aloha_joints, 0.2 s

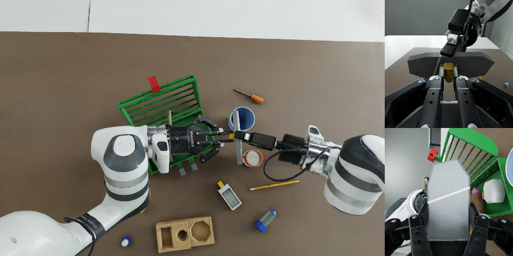R joints 1 0 4 -136 96 116 -50, 536 -140 201, 26 93 -24, 2 -25 -97, 61. L joints -4 22 -36 -112 -103 134 138, 532 -112 201, 10 -98 -18, -100 -10 -2, 17. Camera 449 0 875, 16 -2 -99, 2 -100 2
[-0.066, 0.377, -0.627, -1.962, -1.792, 2.333, 2.400, 0.19, 0.025, 0.001, 0.068, -2.372, 1.682, 2.027, -0.874, 0.69]

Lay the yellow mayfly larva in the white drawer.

[-0.039, 0.353, -0.609, -2.005, -1.789, 2.282, 2.408, 0.00, 0.023, -0.001, 0.066, -2.375, 1.679, 2.028, -0.874, 0.23]
